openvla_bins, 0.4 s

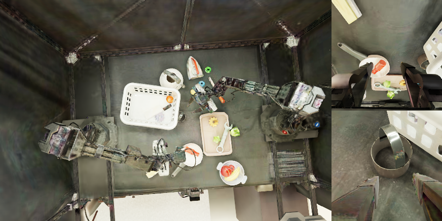R 124 -8 1097, -66 53 53, -58 -81 9, 29. L 6 196 1029, 34 -2 94, -19 -98 5, 52. Camera 1172, 0 -9 -100

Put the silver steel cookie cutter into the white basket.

128 127 127 128 128 128 141 128 128 128 128 128 128 255
